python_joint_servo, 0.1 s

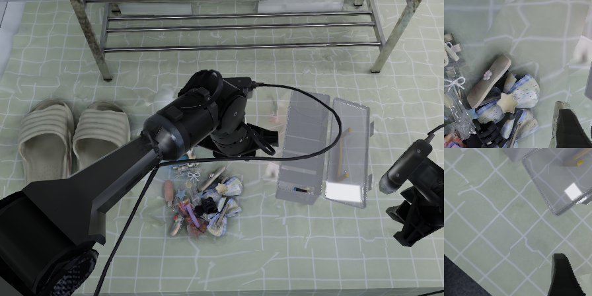R joints 11 58 -45 7 60 -36, 208 -238 165, 32 14 -94, 69 -71 13, 30. L joints -40 106 -88 -3 61 -37, 319 15 133, 15 -19 -97, -9 -98 18, 20. Camera 9 49 761, 45 0 -89, -1 -100 0
right.servo_j([0.189, 1.019, -0.779, 0.123, 1.042, -0.635])
right.gripper.move(0.030)
left.servo_j([-0.692, 1.844, -1.543, -0.049, 1.061, -0.647])
left.gripper.move(0.020)

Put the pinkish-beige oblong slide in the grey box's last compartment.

right.servo_j([0.315, 1.188, -0.882, 0.075, 0.980, -0.400])
left.servo_j([-0.602, 1.758, -1.449, -0.034, 1.037, -0.585])
left.gripper.move(0.019)
